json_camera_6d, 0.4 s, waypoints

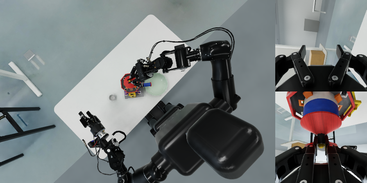R -48 -66 870, -68 28 67, 29 95 -10, 16. L -327 129 855, -68 -69 26, 26 11 96, 70. Camera 1173, -1 -10 -99
{"right": {"position": [-0.048, -0.066, 0.870], "rotation": [0.670, -0.127, 0.732, 0.292, 0.951, -0.103], "gripper": 0.016}, "left": {"position": [-0.327, 0.129, 0.855], "rotation": [0.691, -0.715, -0.106, 0.256, 0.105, 0.961], "gripper": 0.070}}

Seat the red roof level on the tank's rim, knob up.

{"right": {"position": [-0.046, -0.066, 0.872], "rotation": [0.664, -0.126, 0.737, 0.292, 0.951, -0.101], "gripper": 0.039}, "left": {"position": [-0.327, 0.129, 0.855], "rotation": [0.691, -0.715, -0.107, 0.257, 0.105, 0.961], "gripper": 0.071}}
